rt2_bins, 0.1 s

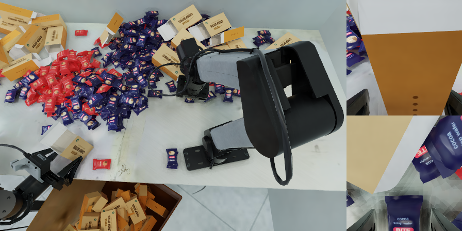R 232 -369 18, 30 -1 -96, -30 -95 -8, 51. L 78 42 46, 72 -65 -23, -68 -74 -4, 72. Camera -121 -246 599, 43 -7 -90, -18 -98 -1

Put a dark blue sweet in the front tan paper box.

0 127 129 127 128 129 132 124 129 128 128 128 128 128 69
